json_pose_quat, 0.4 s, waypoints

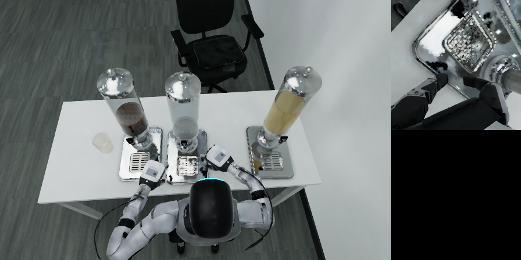R 280 -7 77, 12 45 -88, 66 63 41, 23, tips 11 113 168, 7 156 175, -1 112 104, -22 117 102, -41 127 102. L 223 184 90, 19 -36 -91, 91 -29 30, 53, tips 13 101 166, 19 175 178, 17 112 102, 38 117 97, 57 126 94. Camera -125 38 1145, 48 0 -87, -1 -100 0
{"right": {"position": [0.280, -0.007, 0.077], "rotation": [0.031, -0.357, -0.902, -0.240], "gripper": 0.023, "thumb": [0.011, 0.113, 0.168], "index": [0.007, 0.156, 0.175], "middle": [-0.001, 0.112, 0.104], "ring": [-0.022, 0.117, 0.102], "little": [-0.041, 0.127, 0.102]}, "left": {"position": [0.223, 0.184, 0.090], "rotation": [0.206, 0.804, 0.558, -0.026], "gripper": 0.053, "thumb": [0.013, 0.101, 0.166], "index": [0.019, 0.175, 0.178], "middle": [0.017, 0.112, 0.102], "ring": [0.038, 0.117, 0.097], "little": [0.057, 0.126, 0.094]}}

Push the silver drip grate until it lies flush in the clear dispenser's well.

{"right": {"position": [0.300, 0.011, 0.048], "rotation": [0.019, -0.343, -0.908, -0.239], "gripper": 0.012, "thumb": [0.011, 0.116, 0.167], "index": [0.007, 0.153, 0.174]}, "left": {"gripper": 0.060, "thumb": [0.013, 0.102, 0.165], "index": [0.019, 0.174, 0.178]}}
